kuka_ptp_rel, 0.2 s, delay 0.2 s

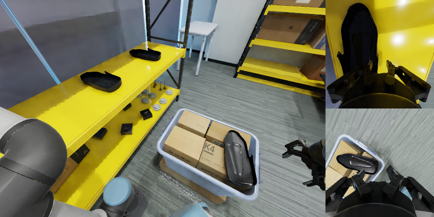R joints -216 -108 96 -78 -89 18, 363 -341 12, 1 1 -100, -81 -59 -1, 85. L joints -77 -79 59 -69 -89 100, -255 748 76, -1 -1 -100, 5 -100 1, 46. Camera -18 5 487, 62 34 -71, 49 -87 1

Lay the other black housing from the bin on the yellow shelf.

L: PTP_REL {A1 -7.99, A2 -3.84, A3 3.97, A4 7.44, A5 2.50, A6 -12.71}
L: GRIP(46.4)
